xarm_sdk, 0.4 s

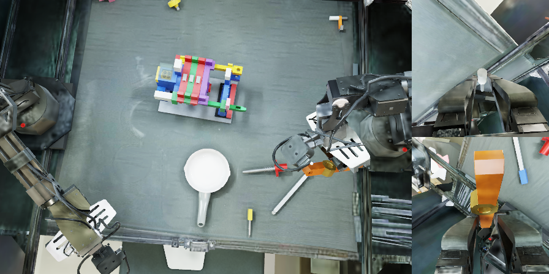R -122 -287 220, -40 -28 -87, 77 42 -49, 18. L -268 293 110, 17 41 -90, -71 68 17, 13. Camera -272 -11 1031, 23 1 -97, 7 -100 0
right.set_servo_cartesian([-121.6, -286.7, 219.8, -150.9, 2.5, 120.0])
right.set_gripper_position(240)
left.set_servo_cartesian([-268.4, 293.4, 110.5, 169.1, 23.7, -137.9])
left.set_gripper_position(180)

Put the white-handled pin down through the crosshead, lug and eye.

right.set_servo_cartesian([-140.9, -244.6, 193.7, -116.6, -2.1, 103.6])
right.set_gripper_position(0)
left.set_servo_cartesian([-250.4, 166.1, 163.3, 152.1, 5.0, -135.6])
left.set_gripper_position(0)
